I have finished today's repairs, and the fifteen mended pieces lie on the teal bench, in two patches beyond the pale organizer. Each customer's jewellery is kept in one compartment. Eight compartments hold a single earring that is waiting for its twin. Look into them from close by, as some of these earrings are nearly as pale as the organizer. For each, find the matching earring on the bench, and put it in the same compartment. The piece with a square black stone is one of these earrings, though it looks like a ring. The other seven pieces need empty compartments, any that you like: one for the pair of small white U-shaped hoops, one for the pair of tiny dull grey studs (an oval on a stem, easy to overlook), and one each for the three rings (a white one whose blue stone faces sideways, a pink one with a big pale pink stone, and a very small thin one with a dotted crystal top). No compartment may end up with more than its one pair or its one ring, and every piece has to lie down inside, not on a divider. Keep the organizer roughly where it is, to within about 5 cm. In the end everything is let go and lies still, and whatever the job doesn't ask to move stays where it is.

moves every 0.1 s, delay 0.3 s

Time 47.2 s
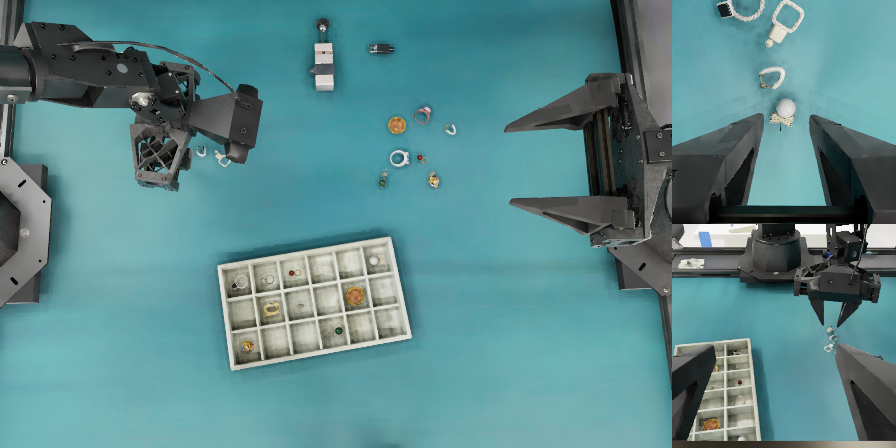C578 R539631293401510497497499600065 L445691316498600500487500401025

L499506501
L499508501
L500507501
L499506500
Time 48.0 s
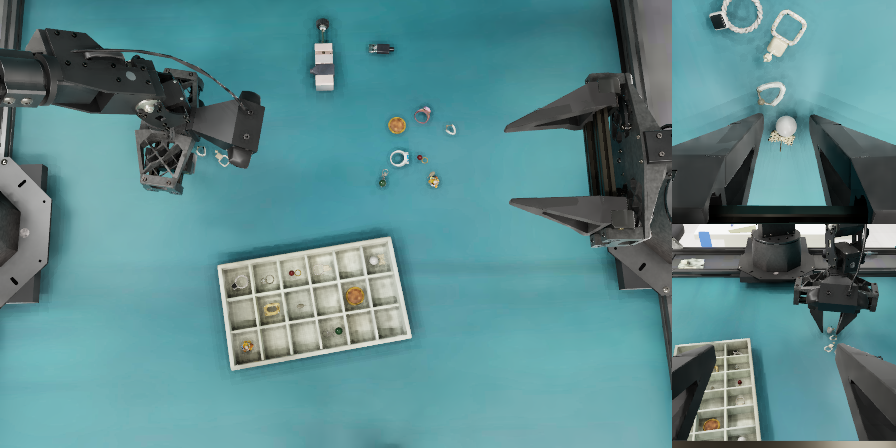C578 R539631293401510497497499600065 L445695316498600500487500401025

hold
hold
L500500500499499499483
L500500500499499499483
L499500501500500500491
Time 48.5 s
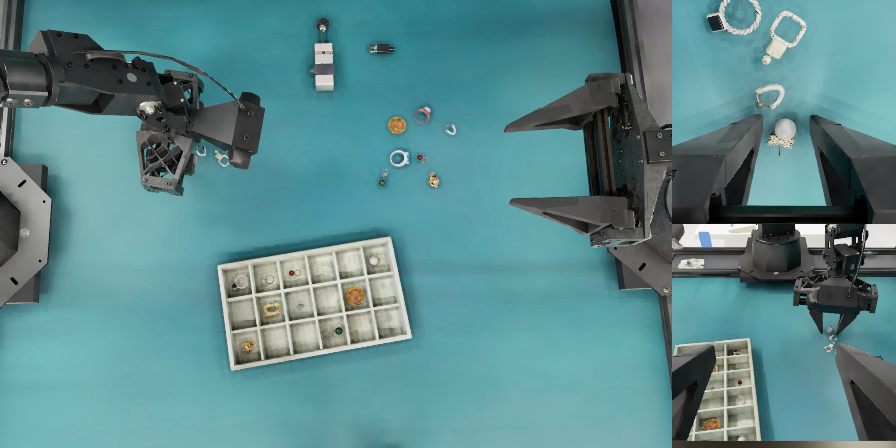C578 R539631293401510497497499600065 L445696316498600500487499401025

hold
hold
hold
L500500501500500500504
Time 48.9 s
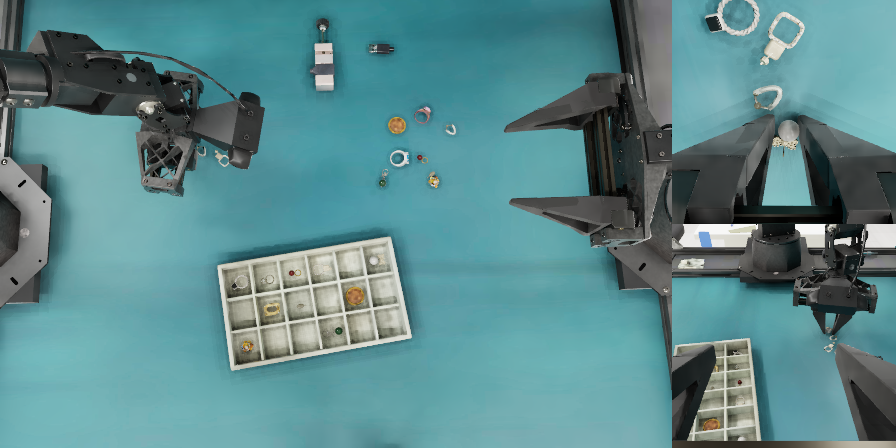C578 R539631293401510497497499600065 L445696315498600499488499401012

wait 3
L502492502
L505484503
L506475503
L508469503
L511473499501508497500
L515478497500516497500
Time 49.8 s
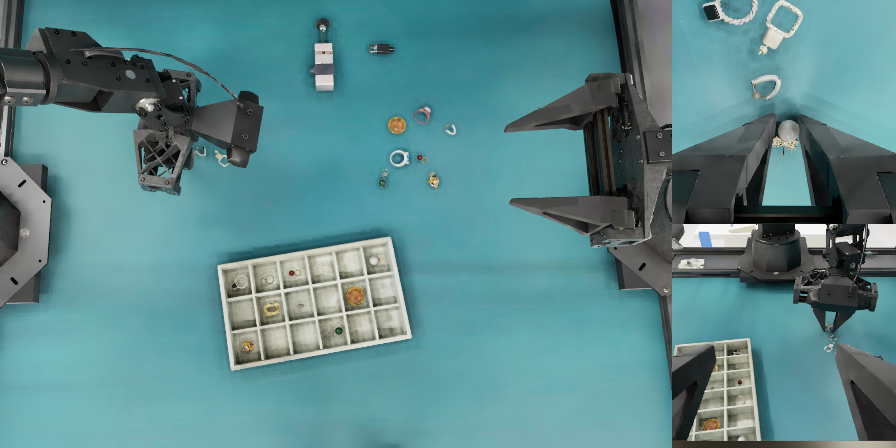C578 R539631293401510497497499600065 L444694315496600498488498401012

L526483489500521498500
L535484481500521498500
L531488482501515498500
L531493481500514498500
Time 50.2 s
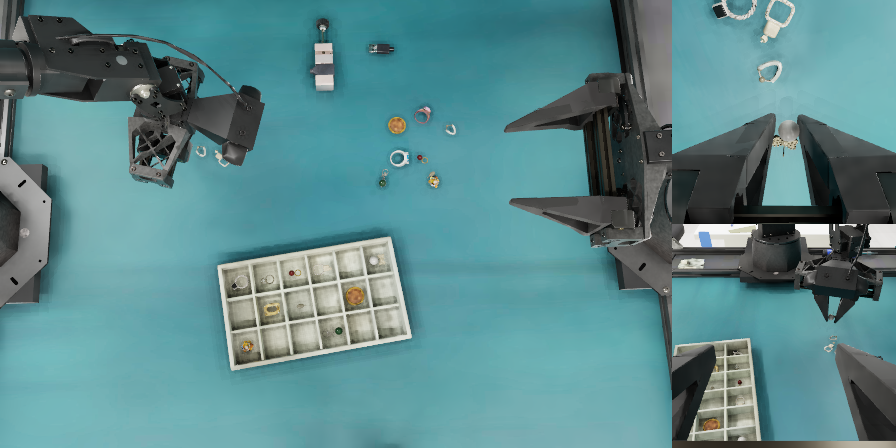C578 R539631293401510497497499600065 L446687316496600498477498403012

L535496479500514498500
L536497478500515499500
L538496475500516499500
L539496475500516499500
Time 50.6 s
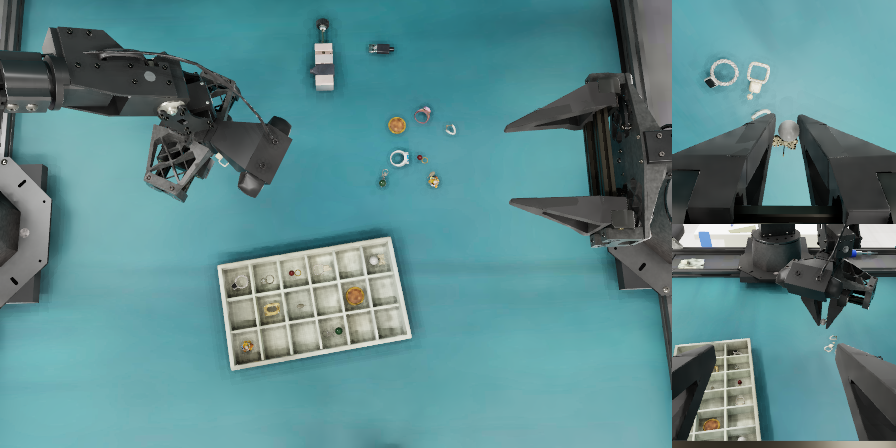C578 R539631293401510497497499600065 L455684311497600499458498409012

L538496477500515498500
L538497475500515498500
L539496474500516498500
L538495476500515498500
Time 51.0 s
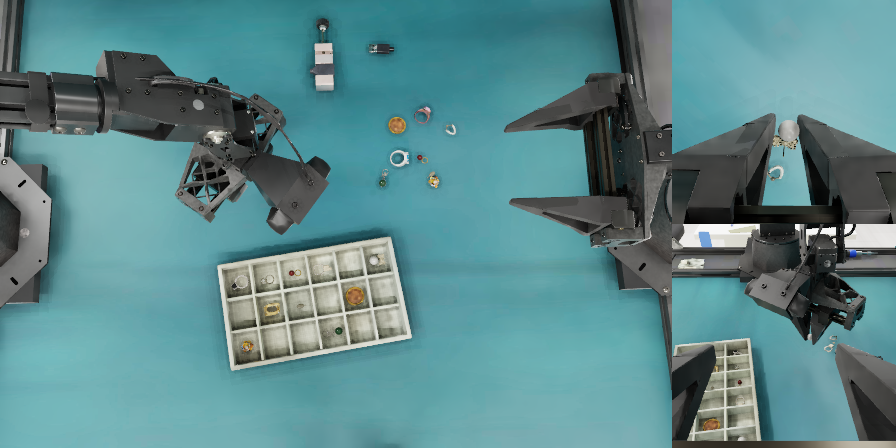C578 R539631293401510497497499600065 L468685303496600499440497420012

L538495475500516498500
L539495474500516498500
L537495475499515498500
L537494474499515498500
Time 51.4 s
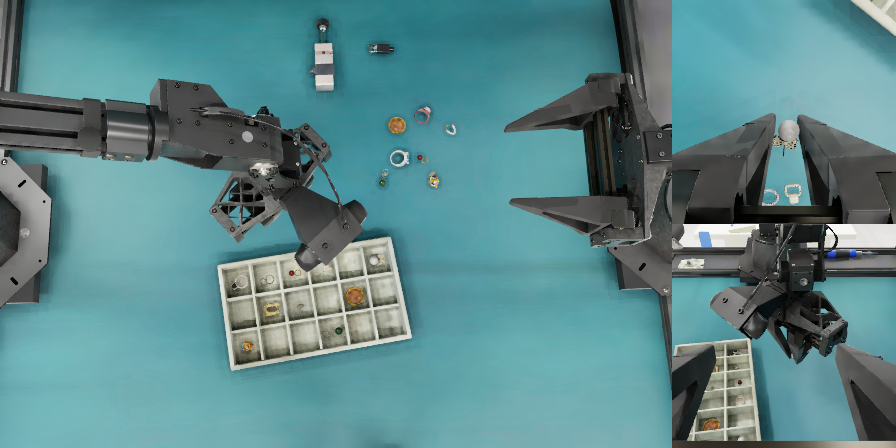C578 R539631293401510497497499600065 L479685297496600500428497431012

L539494473499516498500
L537493473500515498500
L537493472500515498500
L537493473499515498500
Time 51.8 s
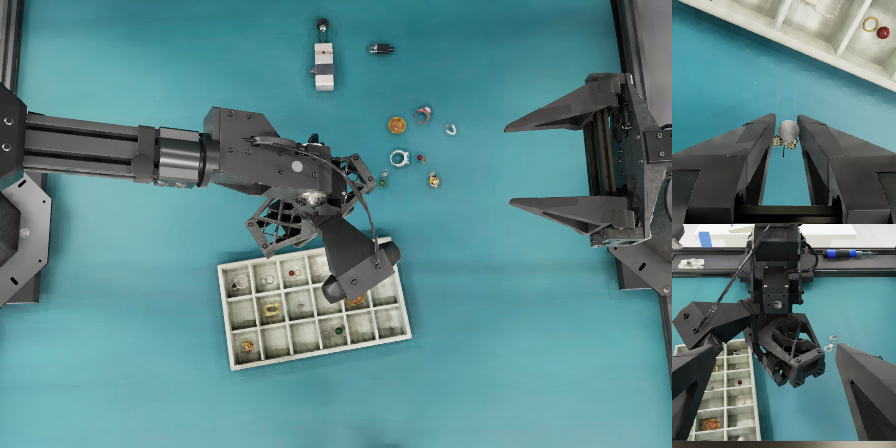C578 R539631293401510497497499600065 L492686290496600500415497448012

L534492475499514497500
L525491481499510497500
L522491483499512497500
L520491483499514497500
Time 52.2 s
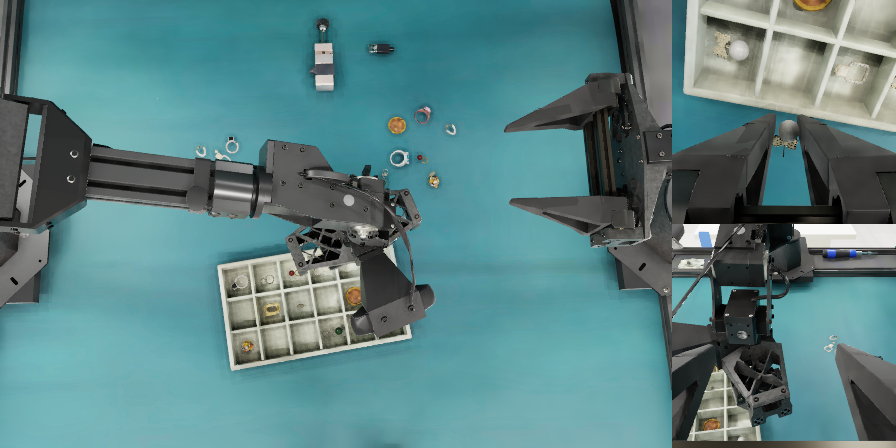C578 R539631293401510497497499600065 L502686284495600501408496462012

L520492483499514497500
L514491486499508497500
L509494490499504497500
L506496492499502497500
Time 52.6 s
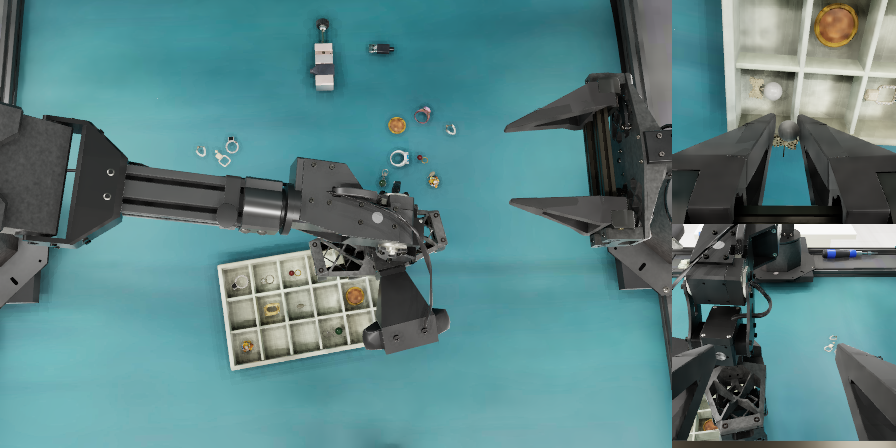C578 R539631293401510497497499600065 L510687280496600501402496478011

L505498493
L505497493
L504499494
L503500495
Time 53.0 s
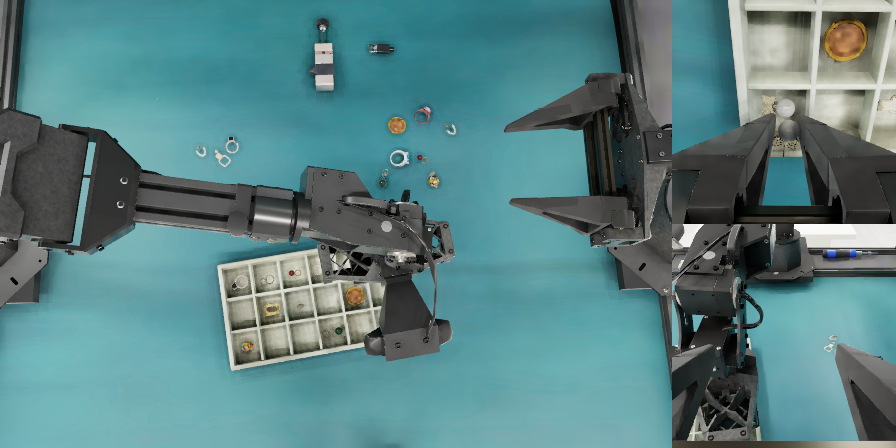C578 R539631293401510497497499600065 L511689279496600501402496481011

L502500496
L502497495
L502496494
L502494494
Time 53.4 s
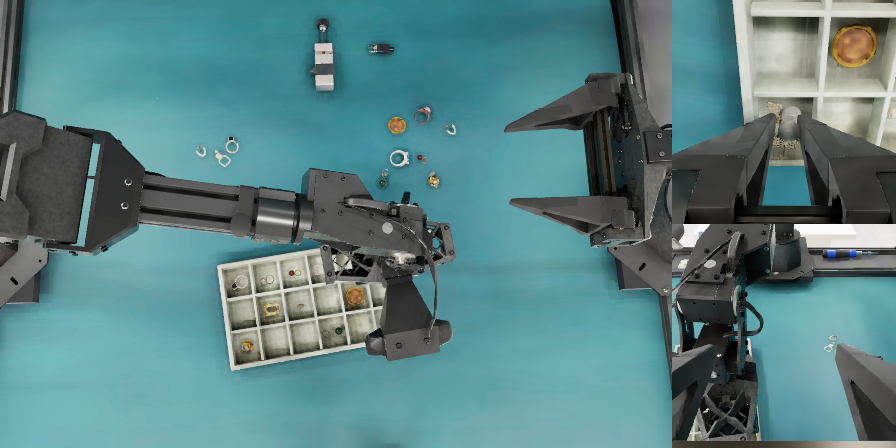C578 R539631293401510497497499600065 L511690279497600501402497481011

L502493494
L502493494
L502493494
L502493496
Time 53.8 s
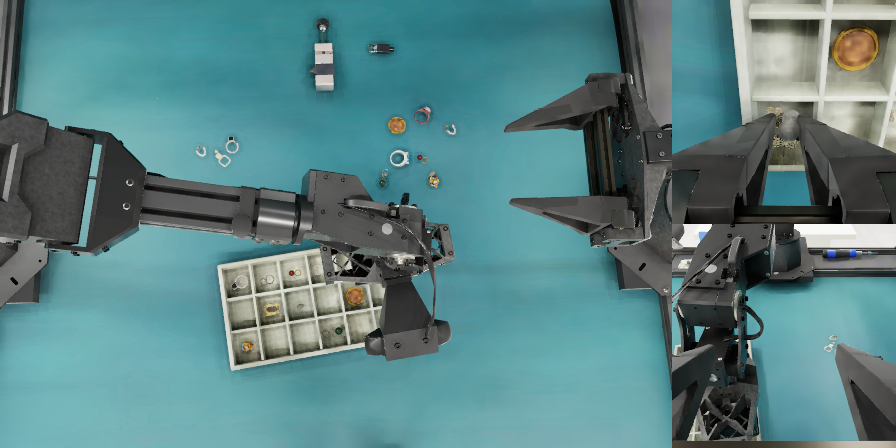C578 R539631293401510497497499600065 L511691279497600501402497482011

L502493497
L502494497
L502494498
L502494498
L502494500
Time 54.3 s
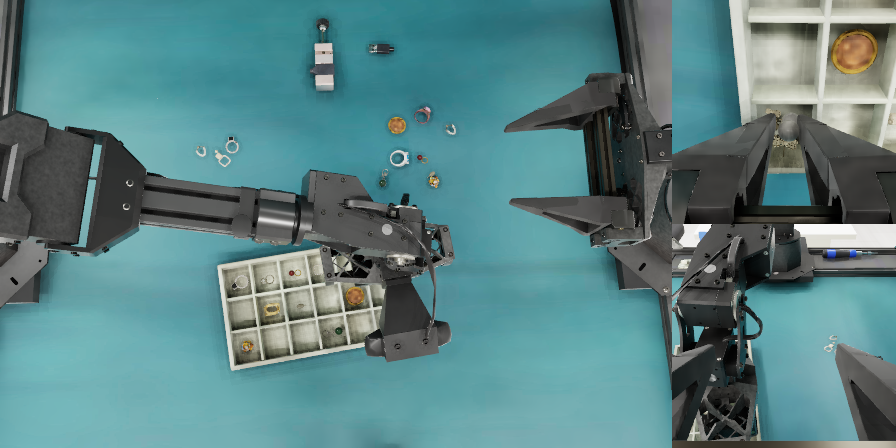C578 R539631293401510497497499600065 L511691279497600500402497482011

L502495500
L502496501
L502497500
L501498500
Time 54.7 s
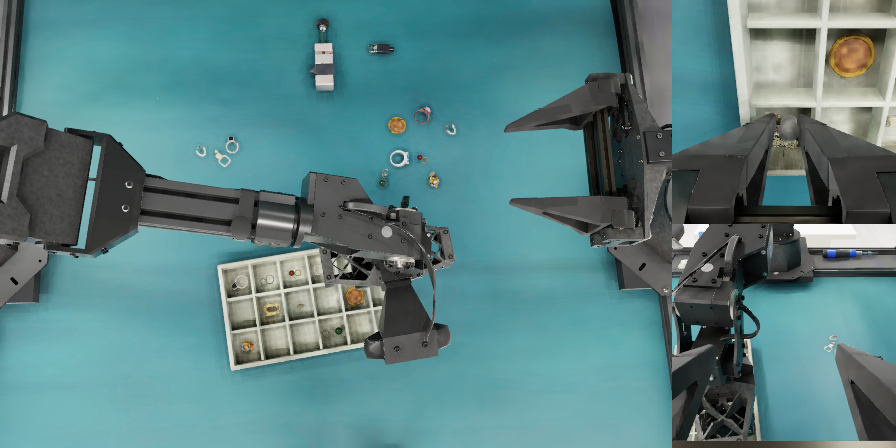C578 R539631293401510497497499600065 L511691278497600500402497482011

hold
hold
hold
hold
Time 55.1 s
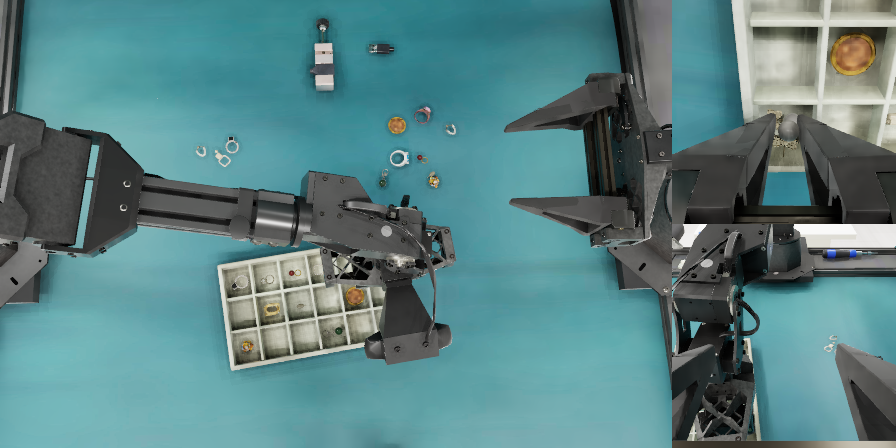C578 R539631293401510497497499600065 L512690278498600500402498482011

L500500501500499500514
L500500500500499500506
hold
hold
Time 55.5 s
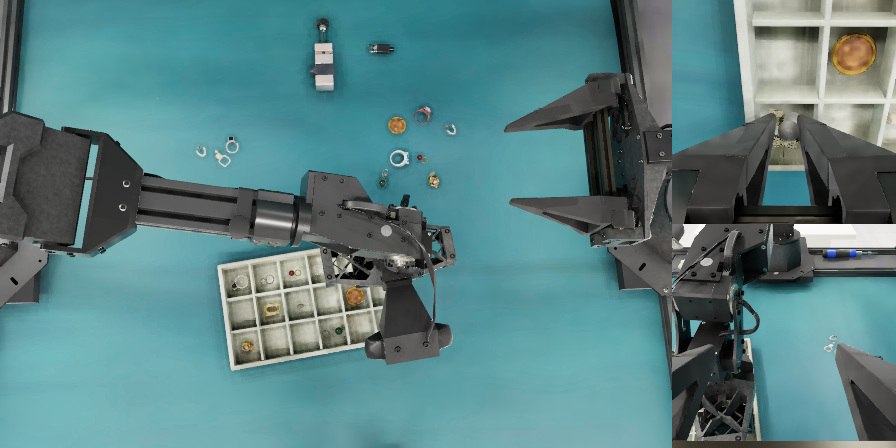C578 R539631293401510497497499600065 L512690278498600500402498482013

hold
hold
L503492500
L505483500501500501500
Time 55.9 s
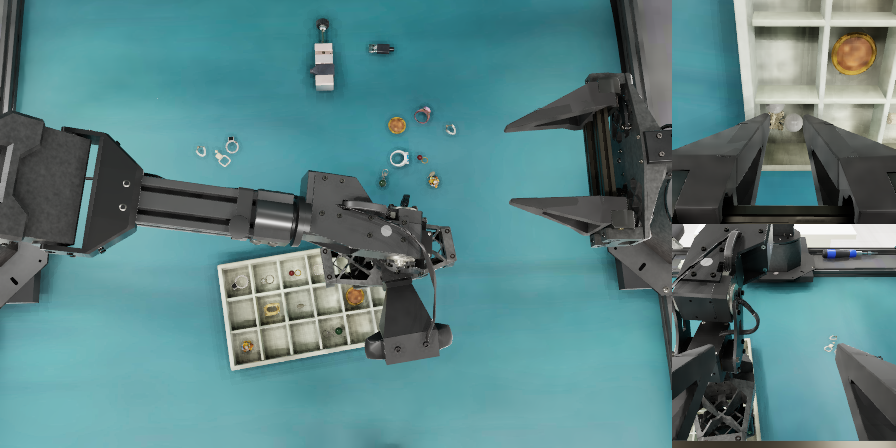C578 R539631293401510497497499600065 L512690278498600500402498482018

L500485503501497501500
L493493506501494501500
L481499514501492500508
L470500520501492500508
L472502522500493501505
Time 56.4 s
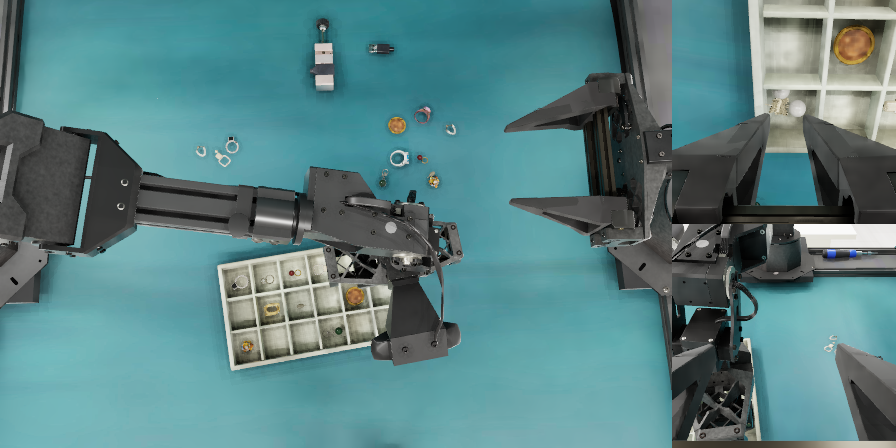C578 R539631293401510497497499600065 L513685278498600500402498479018

L470503524500494501500
L466506525500494502500
L463506526500494502500
L473506519500495502500
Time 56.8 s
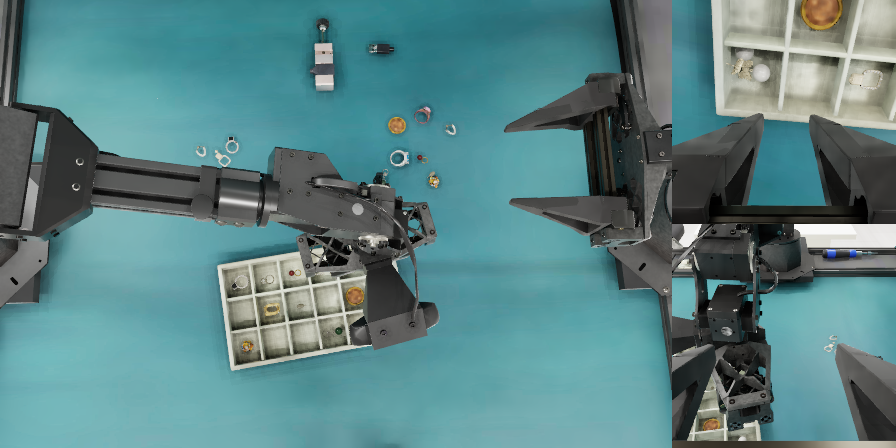C578 R539631293401510497497499600065 L503684284499600501404499471025

L473506519500495502500
L467507521500495502500
L463507525500494502500
L472508519500495502500
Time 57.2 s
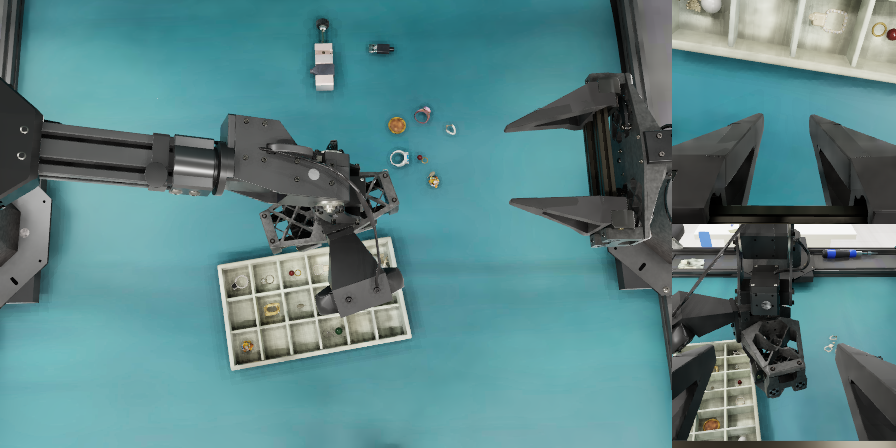C578 R539631293401510497497499600065 L494683290499600501406499466025

L471509519500495502500
L466510521500495503500
L461509525500494503500
L471509520500496503500
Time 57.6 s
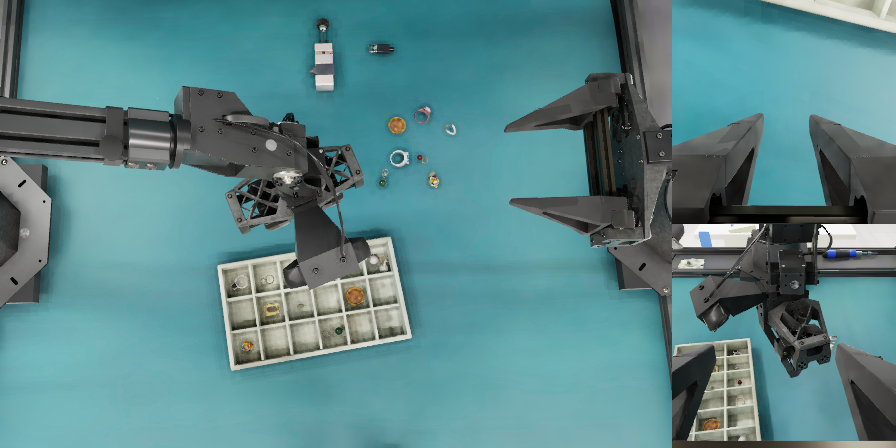C578 R539631293401510497497499600065 L485683297500600500408500460025

L470509519500496503500
L466510520500496503500
L461511524500495503500
L470511519499496503500
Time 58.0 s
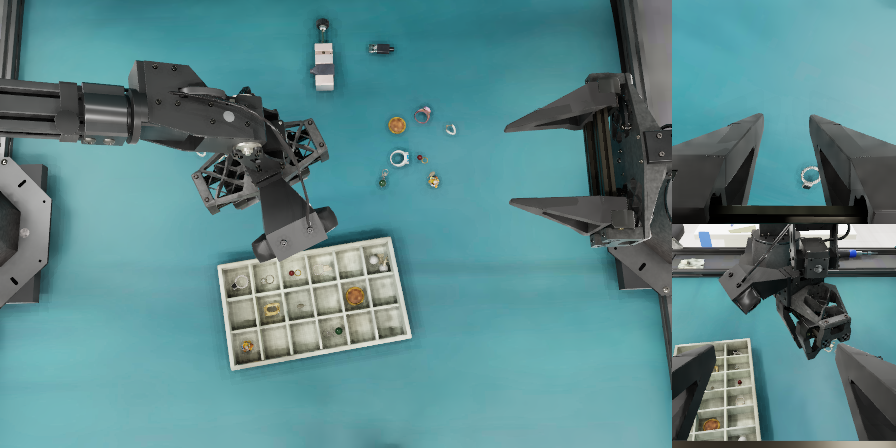C578 R539631293401510497497499600065 L475683303500600501411500454025

L469511518499496503500
L466511518499496503500
L463511520499496503500
L469512517499496504500
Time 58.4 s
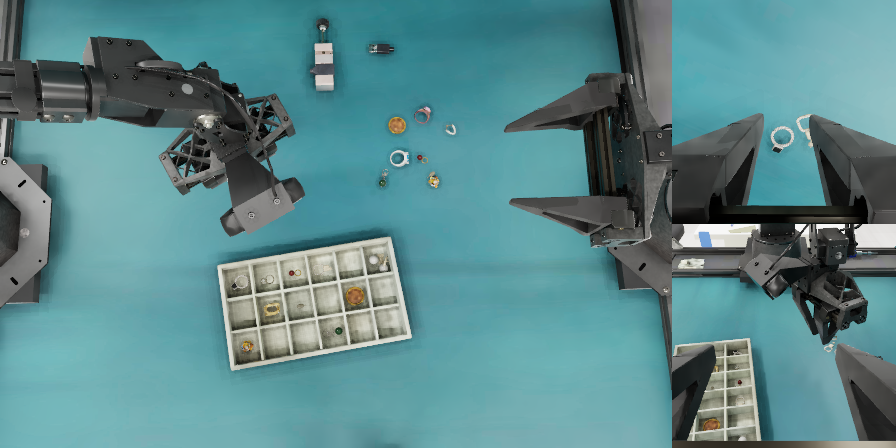C578 R539631293401510497497499600065 L465683310501600501414501449025

L473513513499496504500
L476513510499496504500
L478513510499495504500
L482512507499496504500
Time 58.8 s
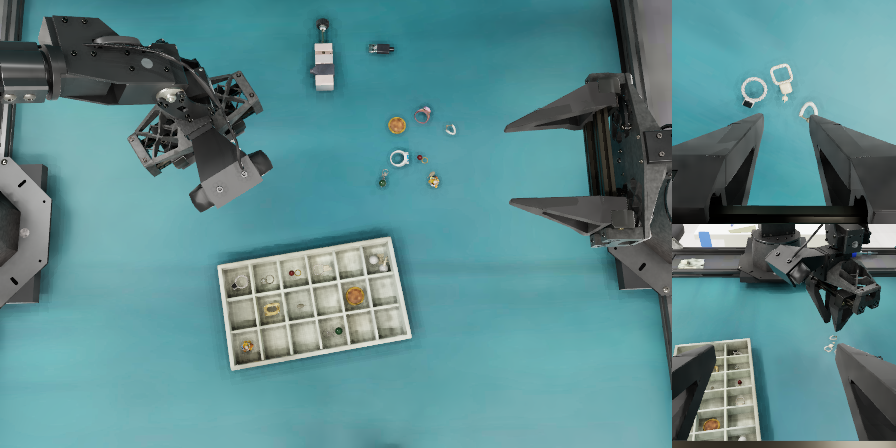C578 R539631293401510497497499600065 L456683316501600501417501444025

L487515503499498504500
L490518500498500504500
L492520499498500504500
L491520499498500504500
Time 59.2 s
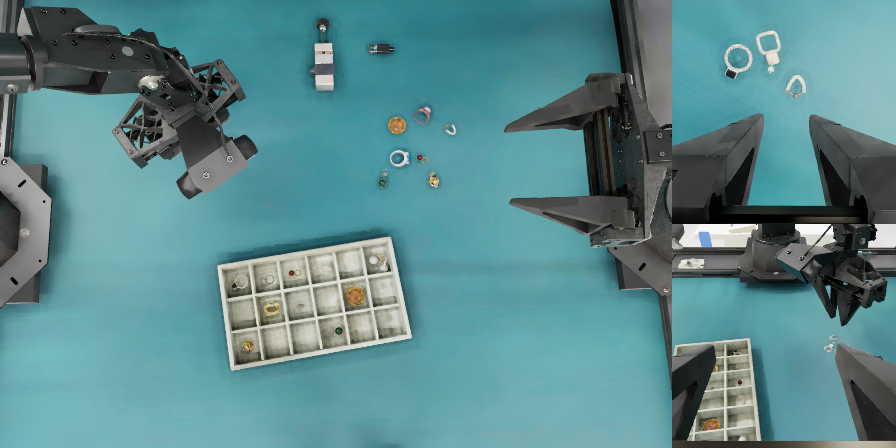C578 R539631293401510497497499600065 L451684319501600501420501440025

L491521497498500505500
L491522496498500505500
L492522496498500505500
L491519496498501506500
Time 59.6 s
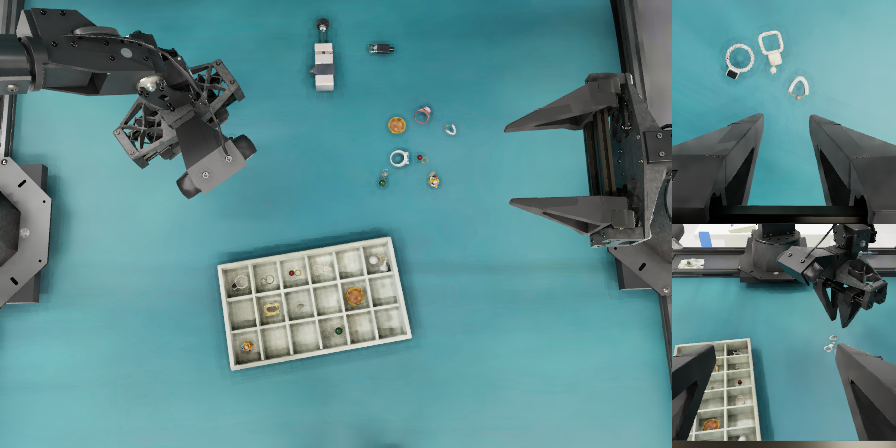C578 R539631293401510497497499600065 L451685320502600502420503440025

L491517496498501506500
L492515496498500505500
L491515496498500505500
L492514497498500505500
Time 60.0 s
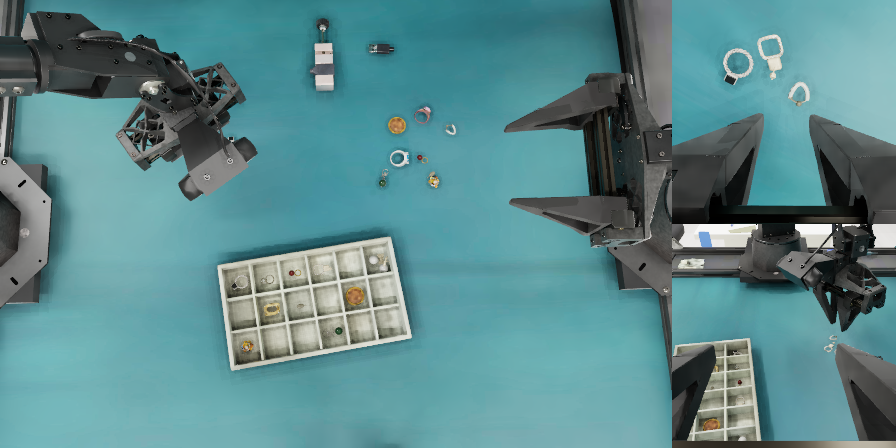C578 R539631293401510497497499600065 L451687320502600502420503440025

L491514496498500505500
L493511497498500504500
L496507499
L498503499
L499501500
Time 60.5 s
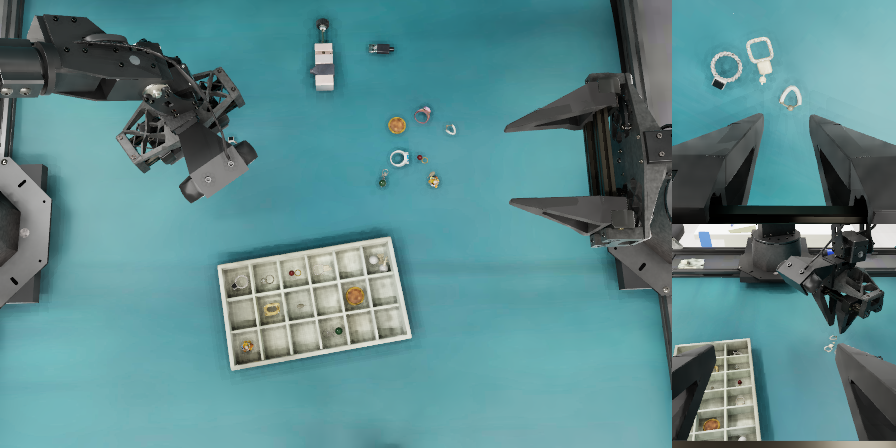C578 R539631293401510497497499600065 L450690319500600500420500440025

L499500500
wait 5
L500505501
L500509502
L501510502
L501508503
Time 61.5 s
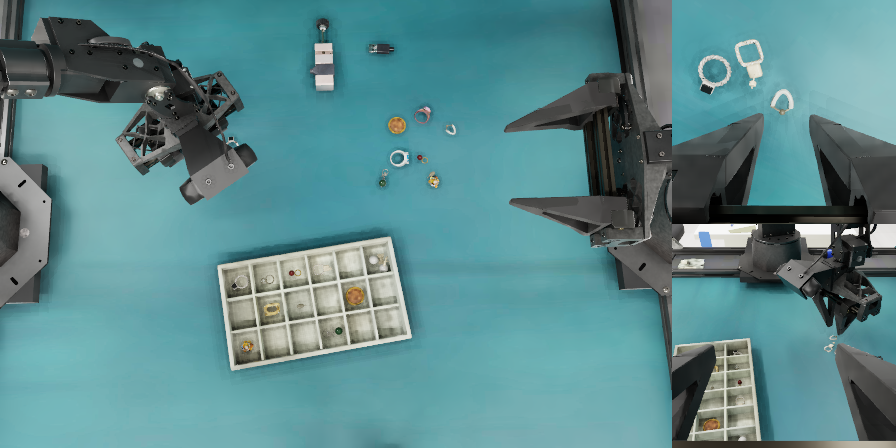C578 R539631293401510497497499600065 L449691319498600500420498440025

L500508502
L499508502
L499507502
L500506501
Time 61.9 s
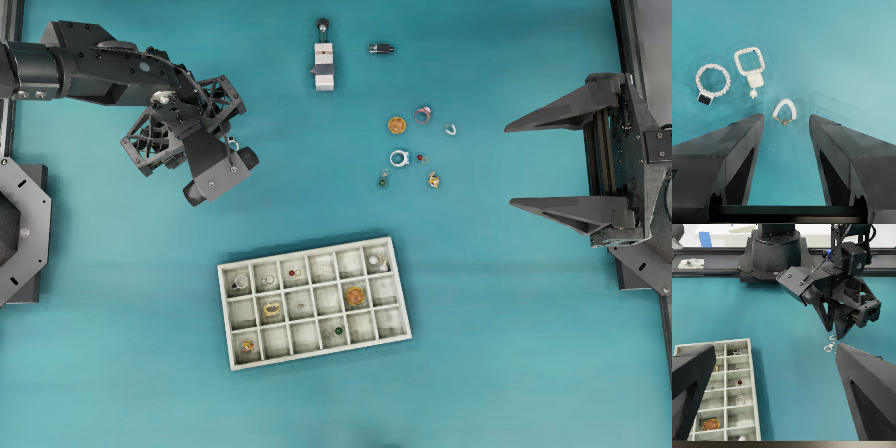C578 R539631293401510497497499600065 L450694319498600499420498440025

L500505501
L500504501
L500502501
L500502501
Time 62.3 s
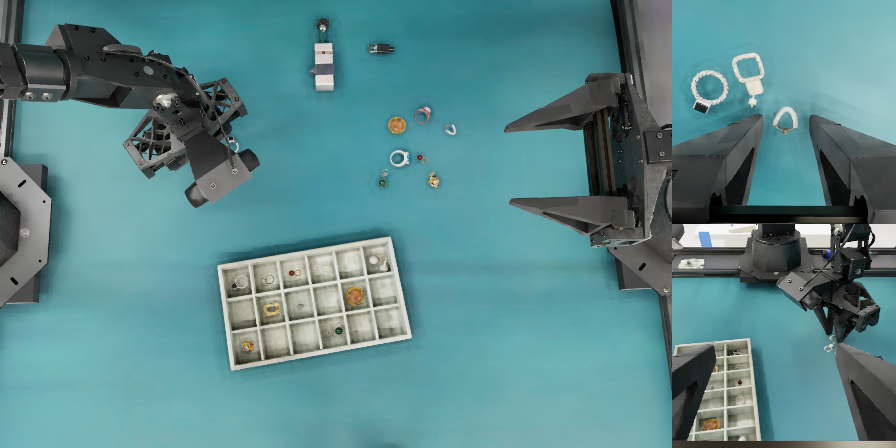C578 R539631293401510497497499600065 L450696319498600499420498440025

L500502501
L500502501
L500502501
hold
L500502501
L500502501500500500483
L499502501500500500483
L499502500500500500491
L498502500
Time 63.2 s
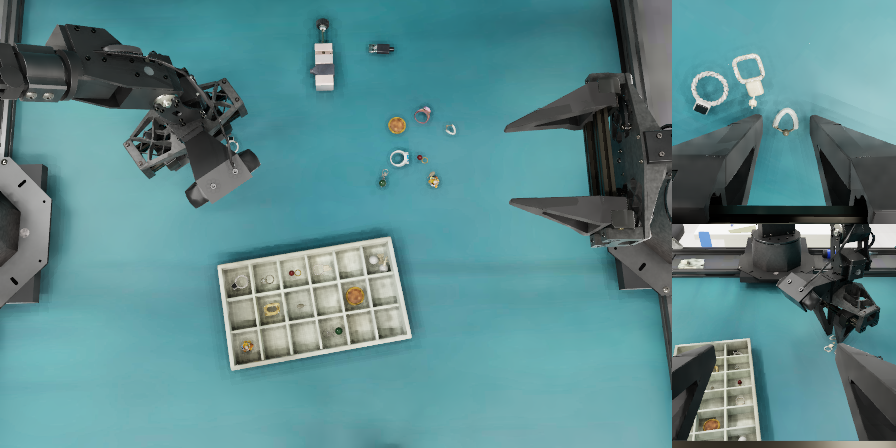C578 R539631293401510497497499600065 L450696319498600500420498440021

L498502500
L499502500
L498502500
L498501500
L498502500
L498502500
L499502500
L498502500
hold
L498502500
L501493501
L503485502
L504475502
L507467503
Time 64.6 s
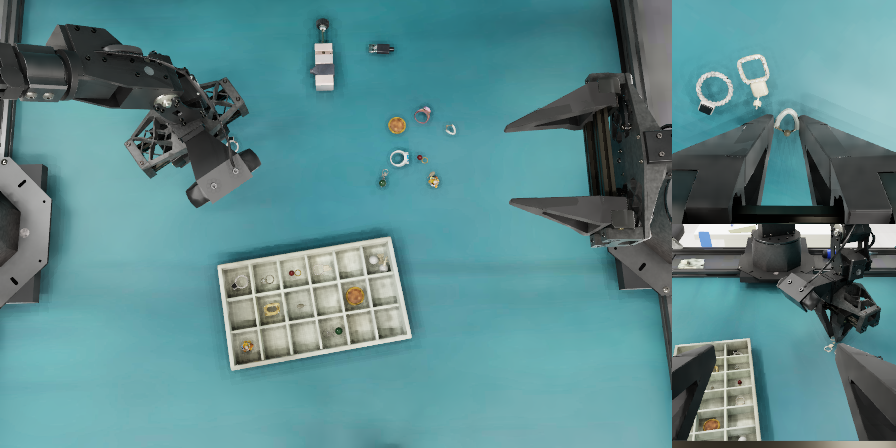C578 R539631293401510497497499600065 L450696319499600500420499440013

L509470500501492498490
L512476496502484498490
L520482484502480497490
L528484475502481497490
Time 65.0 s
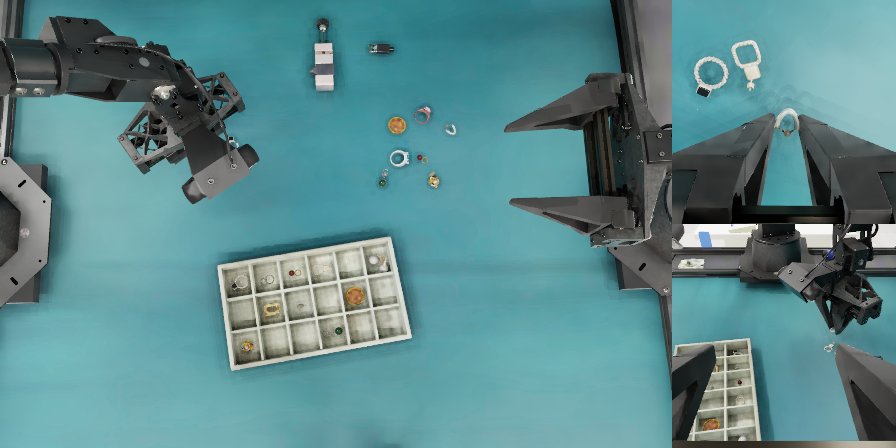C578 R539631293401510497497499600065 L449690319495600498422495438012

L526486478501488497490
L526490476501489498490
L528493474501487498490
L530494470501487498490
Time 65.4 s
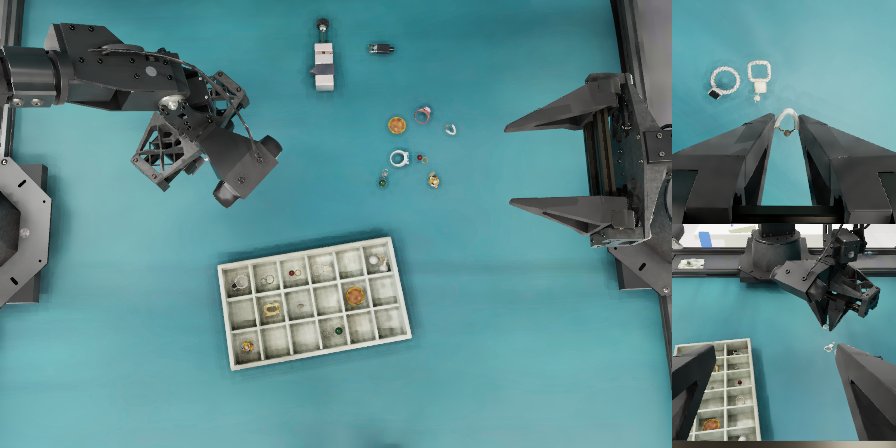C578 R539631293401510497497499600065 L454686313496600499437497423012

L531495468501487498490
L531495468501486498490
L531495469501487498490
L531494468500487497490
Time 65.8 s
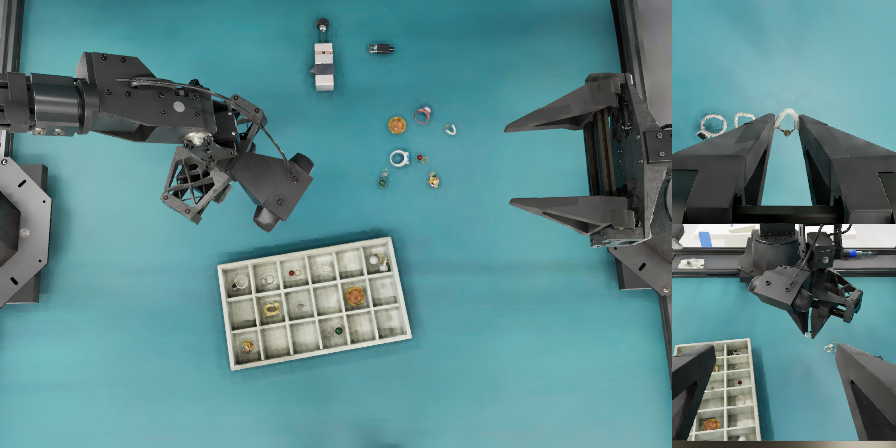C578 R539631293401510497497499600065 L461685303496600499451497413012

L531495467500486497490
L531494468501486498490
L532494467501486498490
L532494467501486498490
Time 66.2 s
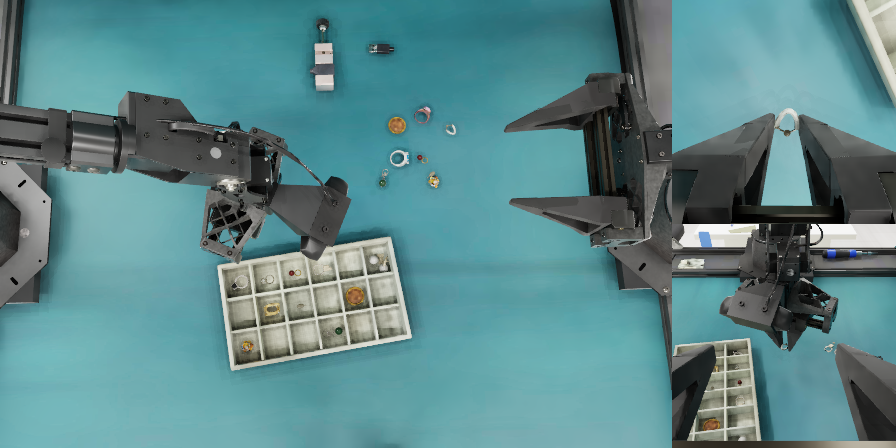C578 R539631293401510497497499600065 L470686292496600500467498406012

L531493467500487497490
L531493467500487497490
L531493466500486497490
L530492468500486497490
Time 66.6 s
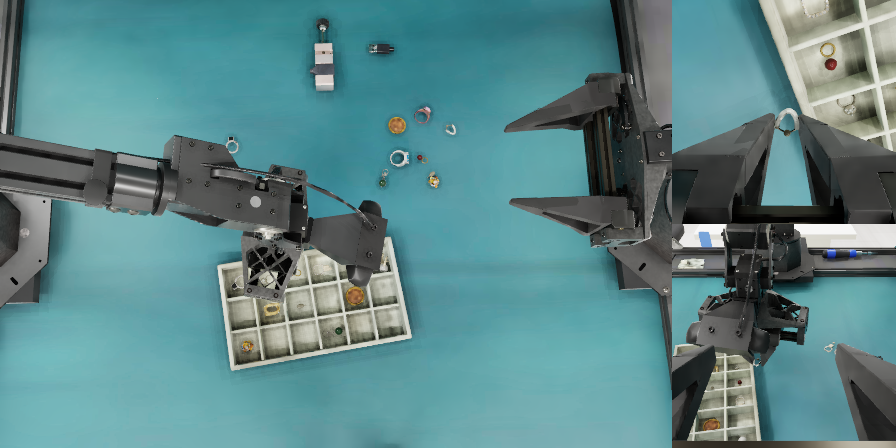C578 R539631293401510497497499600065 L480686279495600500488499401012

L521492479501492497490
L519492481500490497490
L519493483500486497490
L518492485500487497490
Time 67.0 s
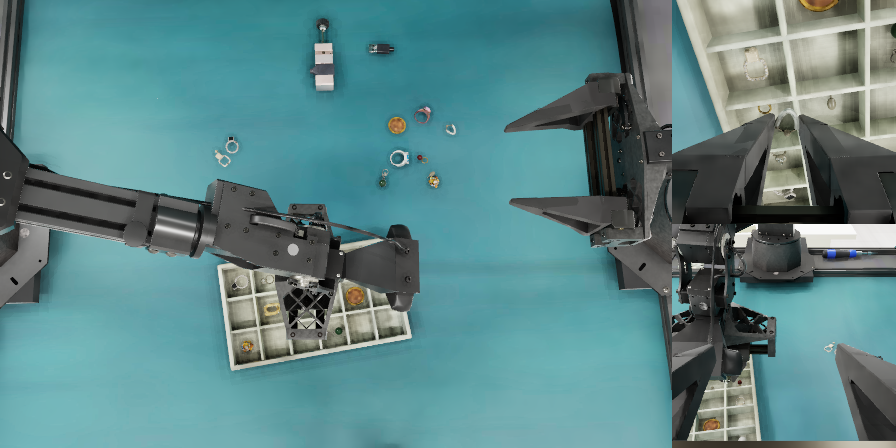C578 R539631293401510497497499600065 L488687270495600500502500400012

L513496490500493496490
L508500494500498497490
L507498497500499497490
L507498498500499497490
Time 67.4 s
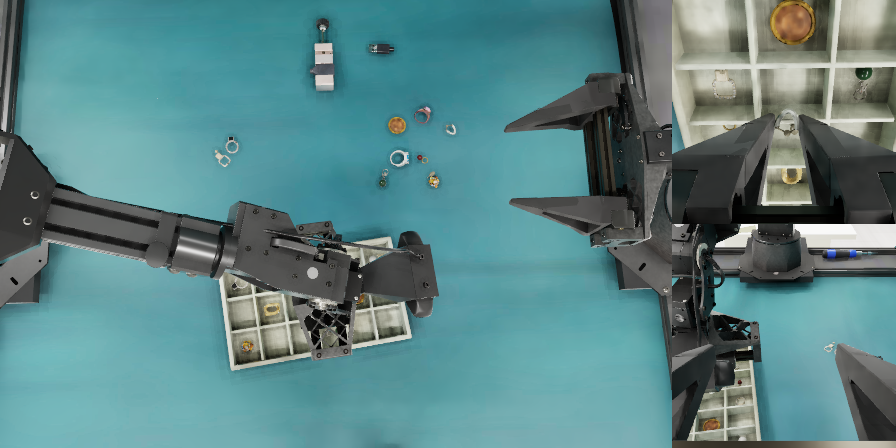C578 R539631293401510497497499600065 L492688265495600500517501401012

L507498498500499496490
L506500498500499497490
L505498498
L504500500
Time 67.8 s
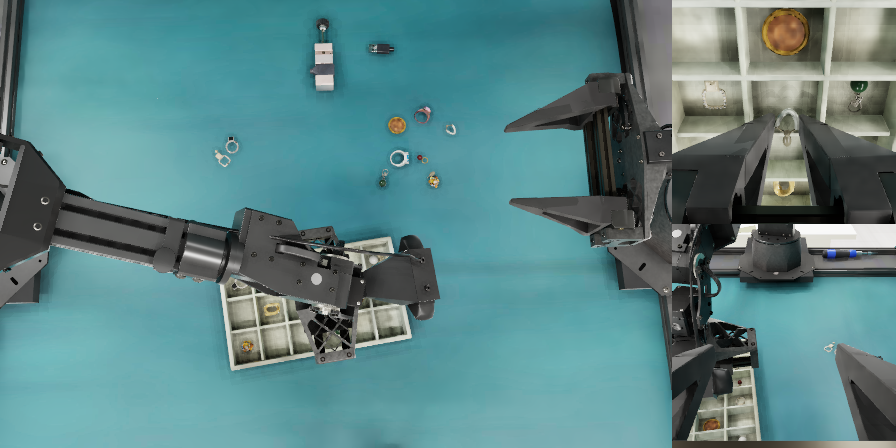C578 R539631293401510497497499600065 L493690264495600500518500402012

L504500501
L504498501
L504496501
L503494500
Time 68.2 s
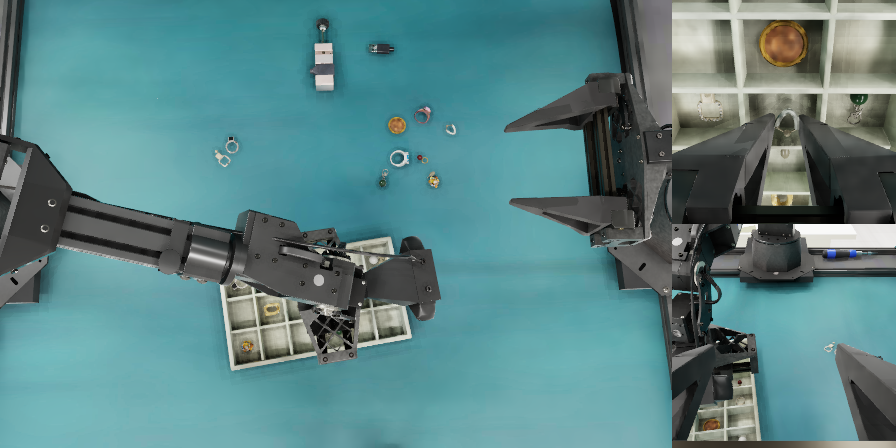C578 R539631293401510497497499600065 L493692264496600500518500402012

L503494500
L504493500
L503493500
L503493500
L503494500
L503494500
L503494499
L503494499
L502495499
L501497500
L501498500
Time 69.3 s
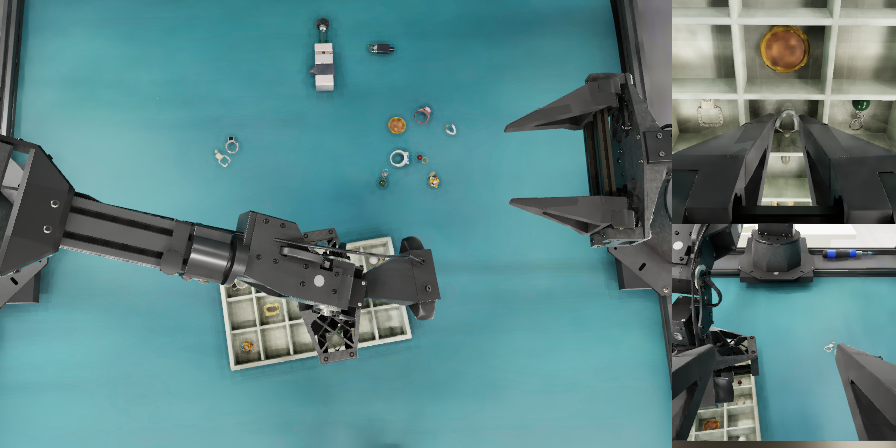C578 R539631293401510497497499600065 L493693264496600500518500402012

hold
hold
hold
hold
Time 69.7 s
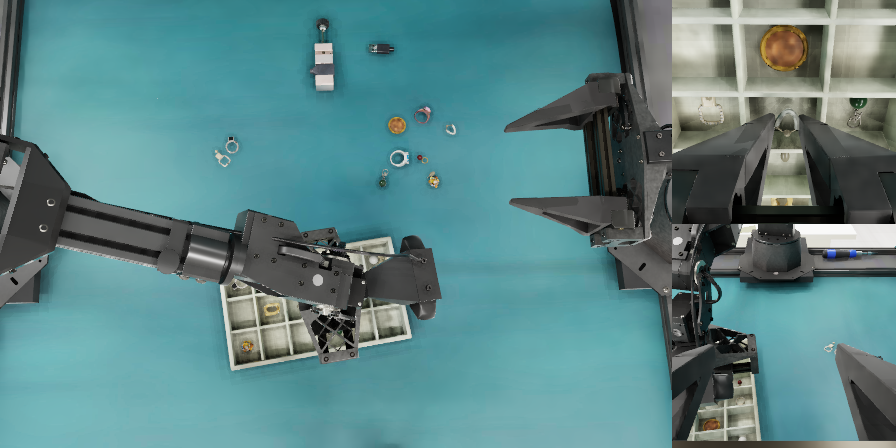C578 R539631293401510497497499600065 L494692264497600500518500402012

L500500499500501500514
L500500500500500500506
hold
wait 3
L503494499
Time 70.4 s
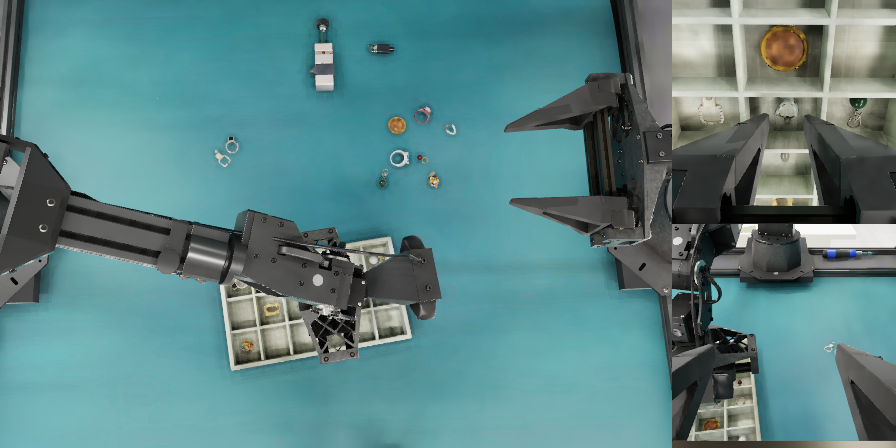C578 R539631293401510497497499600065 L494692264497600500518500402019

L506488499
L505483499
L502482500
L499485503501493499500
L497490507501485499500
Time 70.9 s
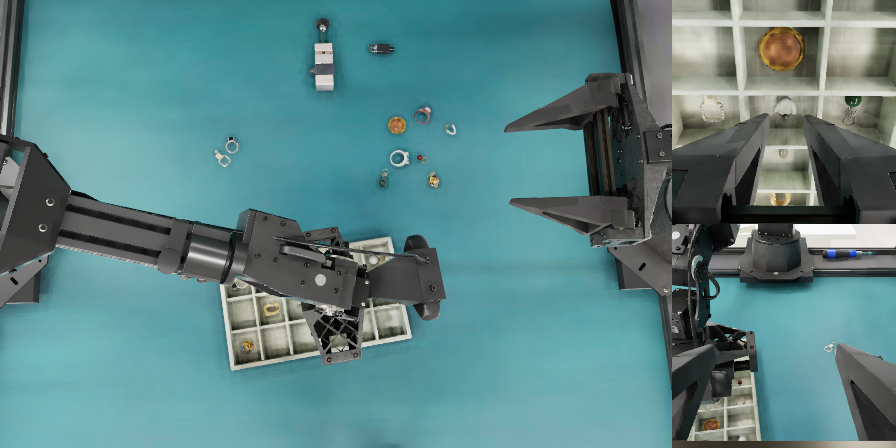C578 R539631293401510497497499600065 L495690264497600500518500402019

L489495519500482499511
L481500531500481500511
L484502528500486501507
L483503529500487501500
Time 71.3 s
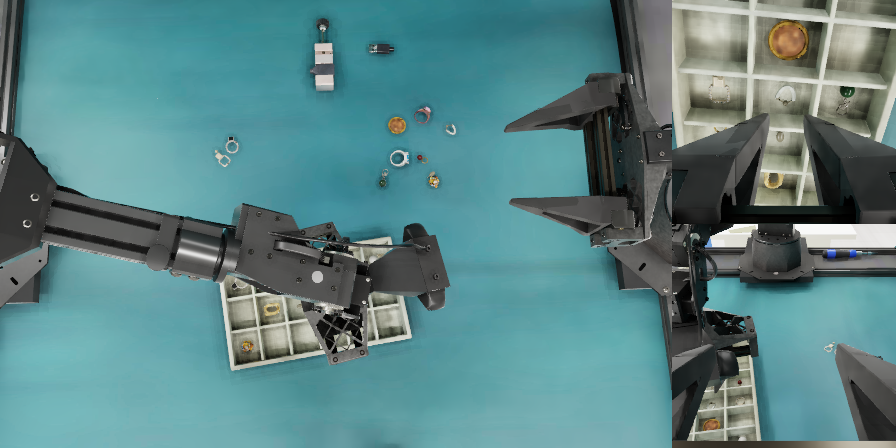C578 R539631293401510497497499600064 L494684265499600500531501405022

L478504531500487502500
L477504532500487502500
L477504536500485501500
L475505536500484501500
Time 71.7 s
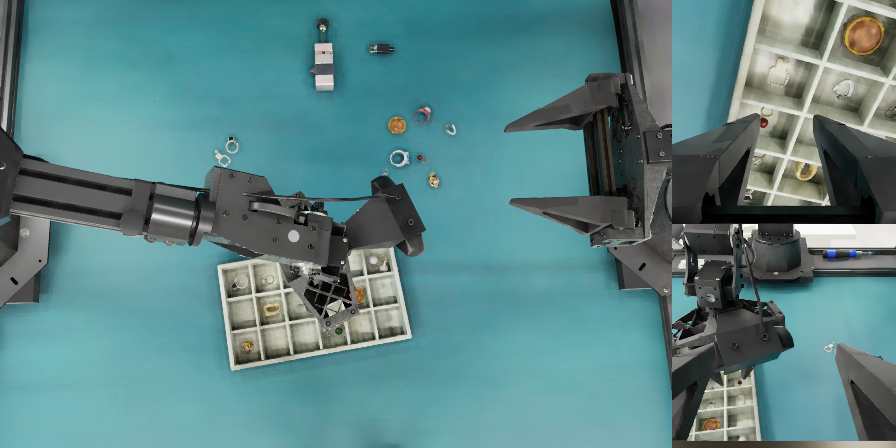C578 R539631293401510497497499600064 L488684275499600500547500412029

L476505533500486502500
L476505534500486502500
L475506535500485502500
L476507533500486502500
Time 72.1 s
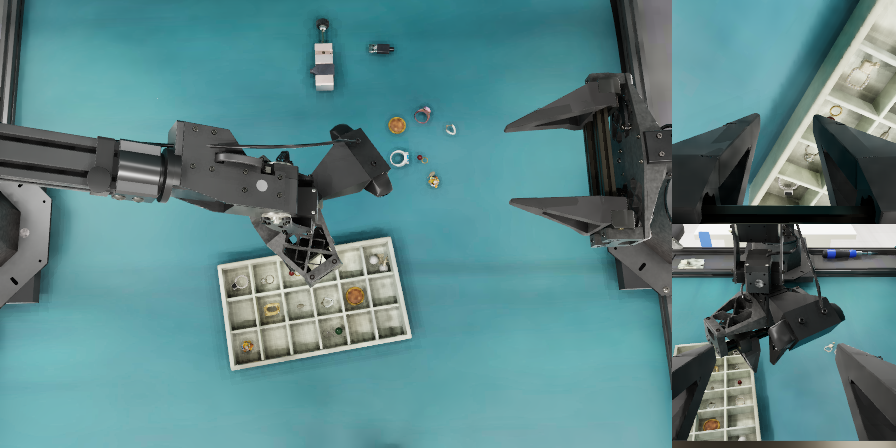C578 R539631293401510497497499600064 L483683285500600500560500420029

L476507534500486502500
L474507535500485502500
L476507533500486502500
L475508534499486502500
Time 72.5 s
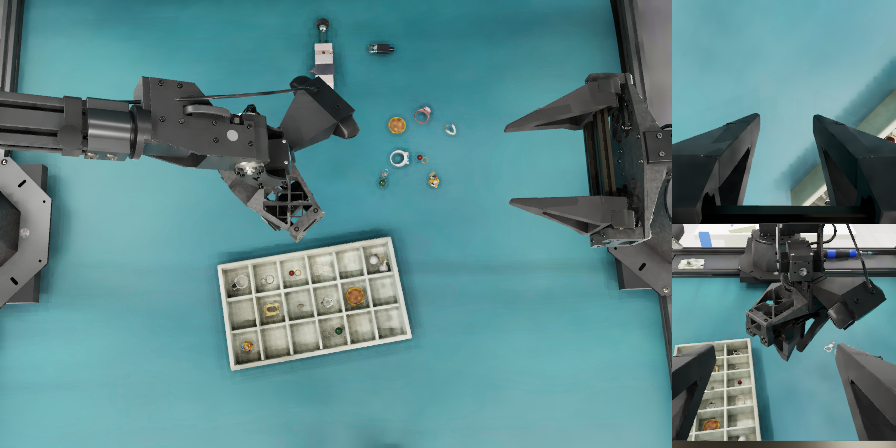C578 R539631293401510497497499600064 L476683296500600500573500432029

L475508532499486502500
L476509529499486503500
L482508520499490503500
L485509515499489503500
